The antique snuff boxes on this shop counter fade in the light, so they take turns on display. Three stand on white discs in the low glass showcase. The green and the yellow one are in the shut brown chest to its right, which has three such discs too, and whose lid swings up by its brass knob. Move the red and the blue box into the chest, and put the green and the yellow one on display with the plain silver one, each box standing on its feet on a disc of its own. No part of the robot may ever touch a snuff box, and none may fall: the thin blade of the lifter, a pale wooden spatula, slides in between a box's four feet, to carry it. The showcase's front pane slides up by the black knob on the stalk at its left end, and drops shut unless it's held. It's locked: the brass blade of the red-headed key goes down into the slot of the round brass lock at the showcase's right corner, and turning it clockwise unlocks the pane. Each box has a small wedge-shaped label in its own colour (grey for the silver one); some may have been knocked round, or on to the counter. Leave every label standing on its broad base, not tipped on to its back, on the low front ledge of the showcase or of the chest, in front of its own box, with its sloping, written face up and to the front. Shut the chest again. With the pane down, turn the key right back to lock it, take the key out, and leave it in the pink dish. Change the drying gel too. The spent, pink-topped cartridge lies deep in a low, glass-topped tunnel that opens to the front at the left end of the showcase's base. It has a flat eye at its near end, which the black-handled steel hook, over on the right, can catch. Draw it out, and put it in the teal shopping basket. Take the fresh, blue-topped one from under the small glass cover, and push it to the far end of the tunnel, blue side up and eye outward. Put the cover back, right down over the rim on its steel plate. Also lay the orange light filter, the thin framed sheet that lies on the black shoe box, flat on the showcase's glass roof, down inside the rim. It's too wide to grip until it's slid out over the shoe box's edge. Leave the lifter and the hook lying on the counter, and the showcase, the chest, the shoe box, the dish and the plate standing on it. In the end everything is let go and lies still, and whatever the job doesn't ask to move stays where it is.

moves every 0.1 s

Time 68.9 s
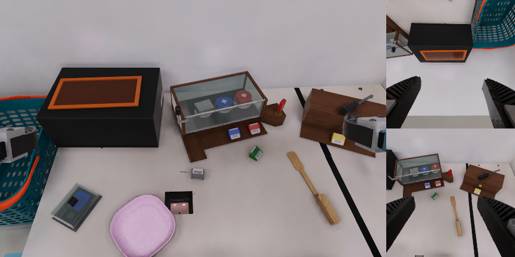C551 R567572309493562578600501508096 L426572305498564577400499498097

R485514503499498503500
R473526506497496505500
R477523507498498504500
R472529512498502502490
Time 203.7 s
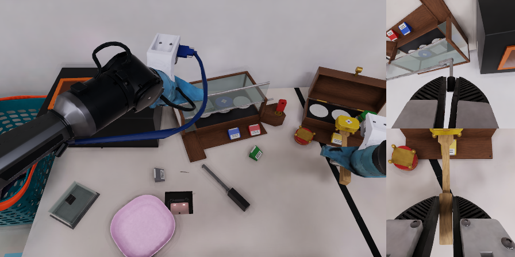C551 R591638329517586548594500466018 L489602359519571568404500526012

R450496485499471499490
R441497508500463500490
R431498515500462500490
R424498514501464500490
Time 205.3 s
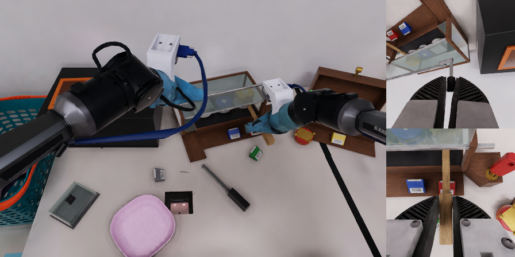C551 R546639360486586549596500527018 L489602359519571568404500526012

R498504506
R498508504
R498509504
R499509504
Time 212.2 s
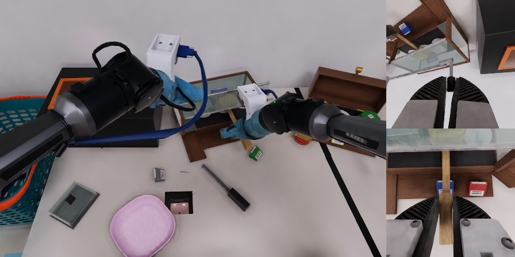C551 R531641357486586549596500526018 L489602359519571568404500526012

R499496497
R499496497
R499496497
R500497497
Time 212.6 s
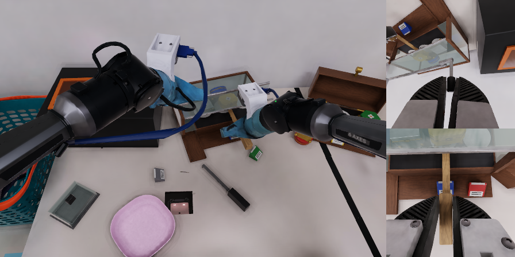C551 R531639357486586550596500526018 L489602359519571568404500526012

R501499498
R501501498
R501502498
R500502498
hold
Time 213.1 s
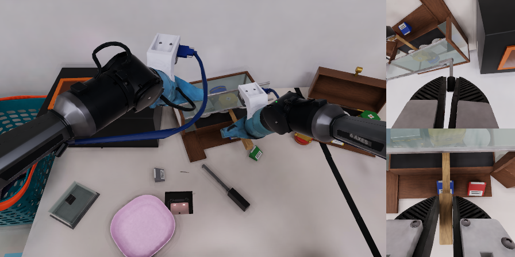C551 R531639357486586550596500527018 L489602359519571568404500526012

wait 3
R501501498
R502502496
R502502494
R501501495
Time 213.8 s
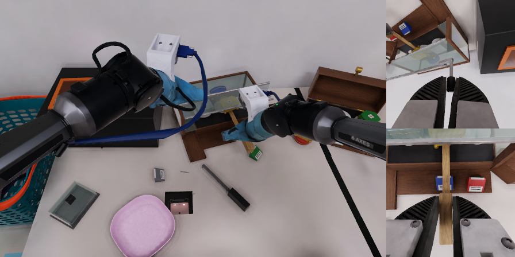C551 R532640355487587548596500527018 L489602359519571568404500526012

R500500496
R500499496
R500499497
R499499497
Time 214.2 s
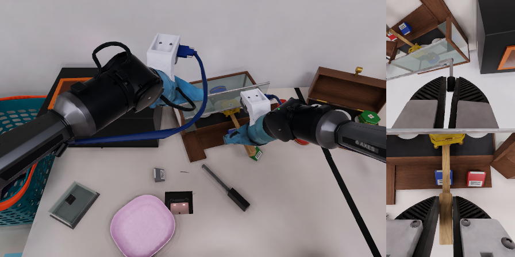C551 R533641352487587548596499526018 L489602359519571568404500526012

R499500497
R499500497
R499499497
R499499497
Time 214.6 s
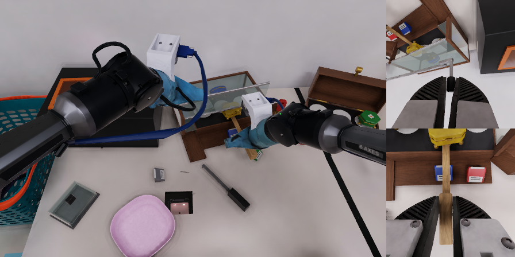C551 R534642350487587548596499526018 L489602359519571568404500526012

R499499497
R499499497
R498499499
R498499501
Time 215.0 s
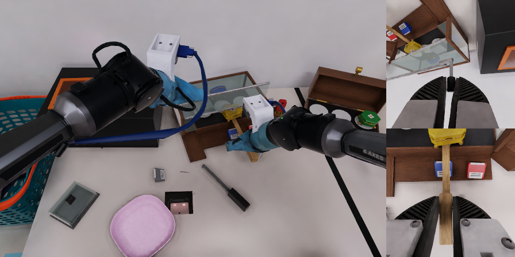C551 R534642349487587548596499526018 L489602359519571568404500526012

R497498503
R497498503
R497497503
R497498503
R498498502
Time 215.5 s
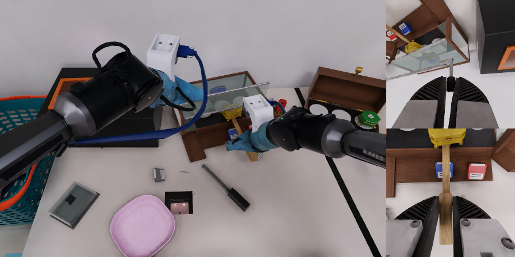C551 R534642349487586549596500527018 L489602359519571568404500526012

R499499501
R499499501
R500500500
hold
R505497502499500499490
R510493505497500498490
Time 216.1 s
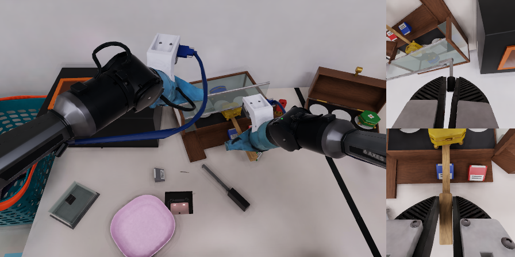C551 R534641349487586549596499527018 L489602359519571568404500526012

R515493507497500499490
R519493509
R522496509
R522497510
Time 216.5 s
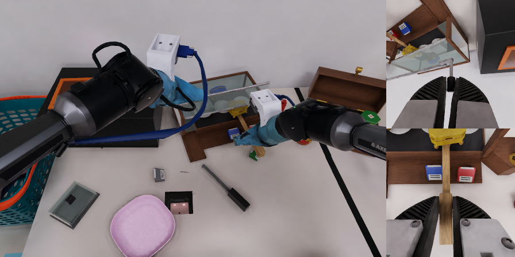C551 R540640352487587548596499528018 L489602359519571568404500526012

R522497511
R521497512
R515498515
R508499518
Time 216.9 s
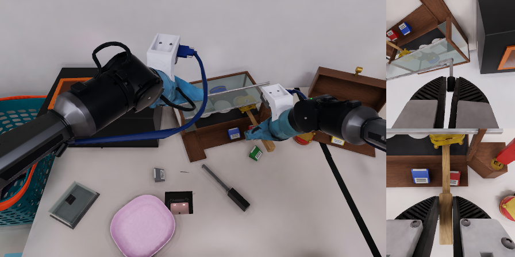C551 R546639355487587548596499528018 L489602359519571568404500526012

R501500520
R496501520498500500490
R495502519
R495502518
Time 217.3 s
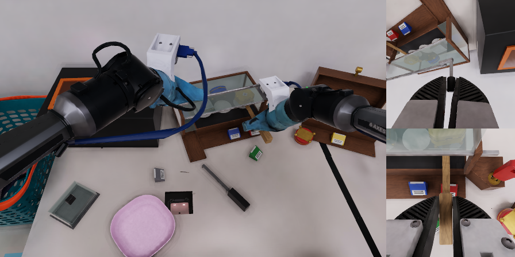C551 R545639362487587548596499528018 L489602359519571568404500526012

R497502511
R498502505
R499505501
R500507501
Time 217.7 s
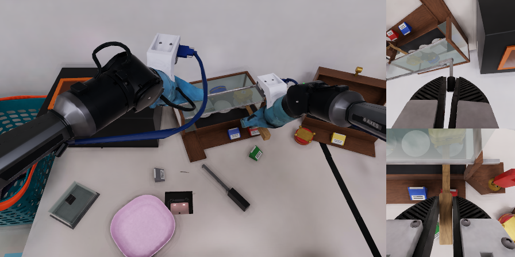C551 R544639364487587548596499528018 L489602359519571568404500526012

R500509501
R499509501
R499507501
R500506501
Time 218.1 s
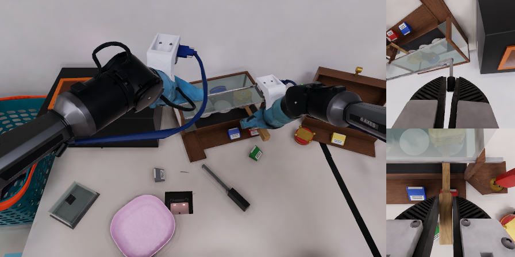C551 R544640364487587548596499528018 L489602359519571568404500526012

R500505500
R500505499
R500505499
R500505499
R500504500
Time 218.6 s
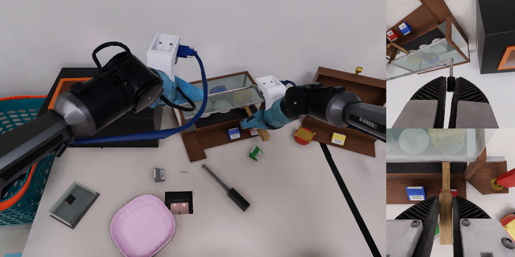C551 R544641364487587547596499528018 L489602359519571568404500526012

R500503500
hold
hold
hold
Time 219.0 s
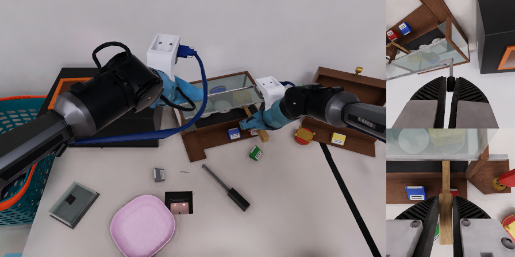C551 R544642364487587547596500528018 L489602359519571568404500526012

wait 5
R500502500499500499490
R500503500498500499490
R500502500
hold
R500497501
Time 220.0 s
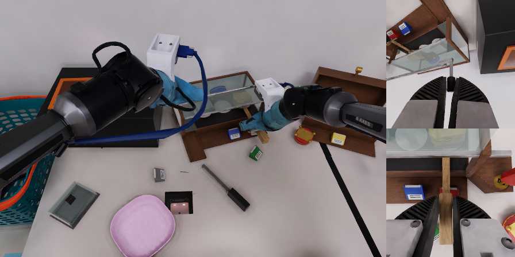C551 R544643364487588546596500528018 L489602359519571568404500526012

R500497501
hold
hold
hold
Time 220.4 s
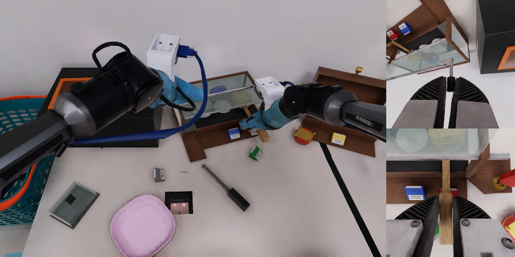C551 R544642364487588545596500528018 L489602359519571568404500526012

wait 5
R500502500
R500503500
R500503500
R499502500
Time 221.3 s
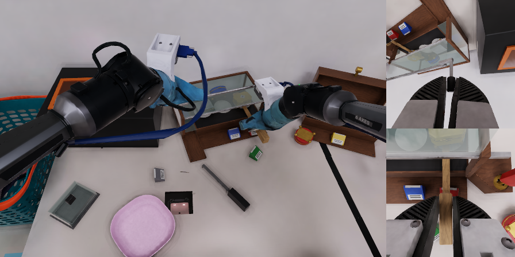C551 R544643364487589545596500528018 L489602359519571568404500526012

hold
hold
hold
hold
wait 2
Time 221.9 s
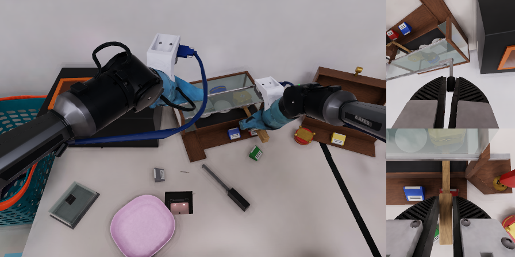C551 R544643365487588545596500528018 L489602359519571568404500526012

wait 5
R500502500
R500503500
R500503500
R500502499
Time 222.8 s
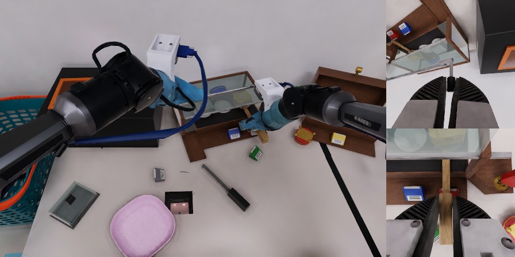C551 R544643365487588546596499528018 L489602359519571568404500526012

R501502499
hold
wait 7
R500501500
R499503500
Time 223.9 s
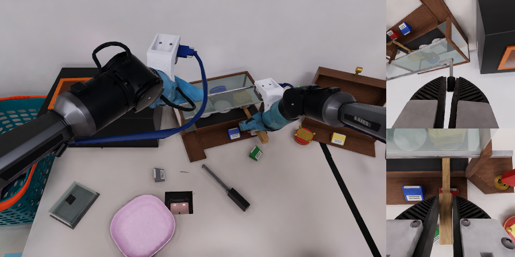C551 R544644364487588545596500528018 L489602359519571568404500526012

R500503500
hold
hold
hold
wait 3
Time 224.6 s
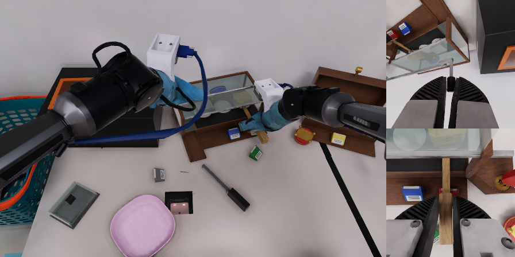C551 R544644365487588546596499528018 L489602359519571568404500526012

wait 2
R500500496
R501499494
R504499488
R507499483
R508500476
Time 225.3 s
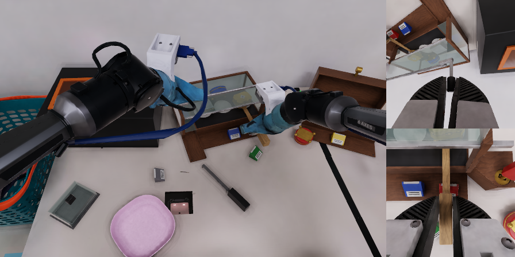C551 R545644362487588546596499528018 L489602359519571568404500526012

R509500473
R510499472
R510499472
R510497472
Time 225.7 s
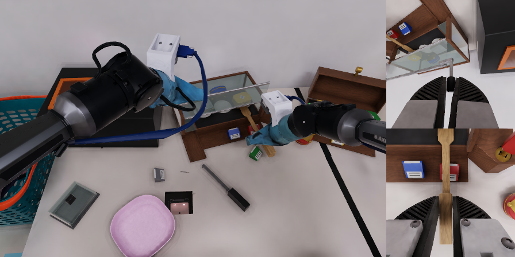C551 R547644353487588546596499528018 L489602359519571568404500526012

R510496472
R510493474501501501490
R509491477
R506491487
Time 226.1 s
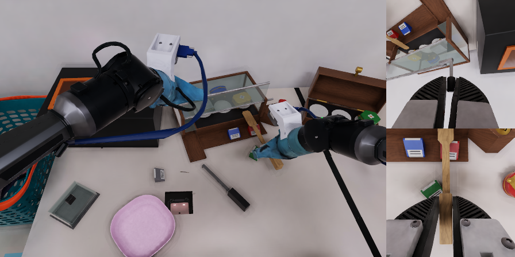C551 R550644343488589544596499528018 L489602359519571568404500526012

R503491496
R501492501
R501492502
R501494502
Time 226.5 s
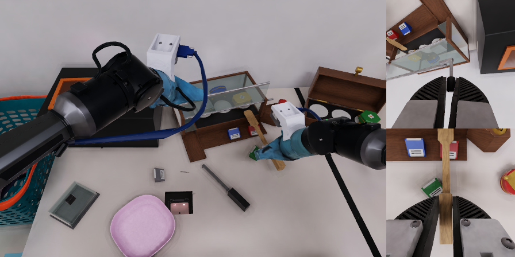C551 R550643343487588546596500528018 L489602359519571568404500526012

R501497501
hold
hold
hold
R496494492
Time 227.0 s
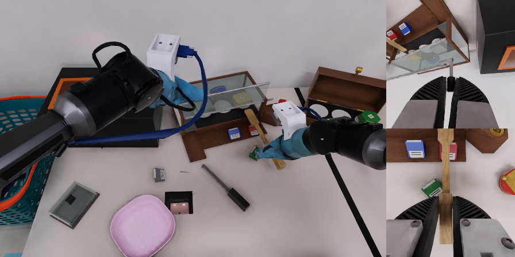C551 R550642343487588547596500527018 L489602359519571568404500526012

R493488484499500500490
R483486482
R476488484
R470490491
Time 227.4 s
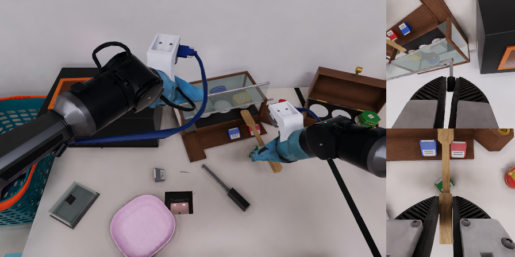C551 R545638338487588545596501527018 L489602359519571568404500526012

R468487498
R472487507
R477490512
R485494517
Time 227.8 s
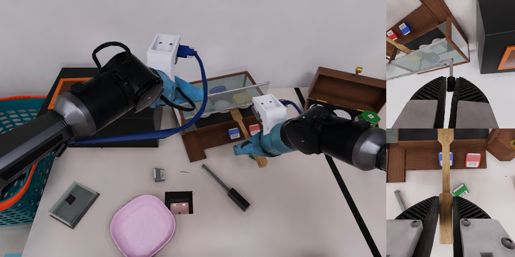C551 R536633341486587546596501527018 L489602359519571568404500526012

R491495519
R493496520
R494496520500499499490
R495498519
